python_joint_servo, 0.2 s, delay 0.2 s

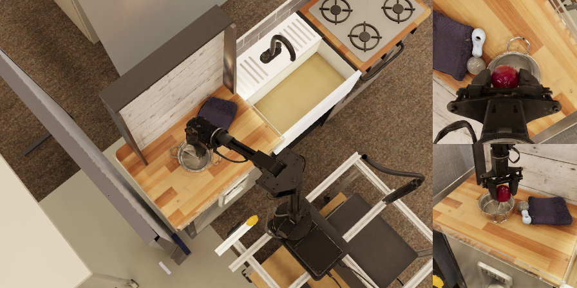R joints 8 11 19 1 58 -40, 311 35 77, 1 0 -100, -72 69 -1, 38. Camera -11 275 1371, 22 -20 -95, -67 -74 0
arm.servo_j([0.135, 0.198, 0.340, 0.011, 1.020, -0.696])
arm.gripper.move(0.038)

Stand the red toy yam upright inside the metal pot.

arm.servo_j([0.195, 0.256, 0.313, 0.017, 1.000, -0.649])
arm.gripper.move(0.000)
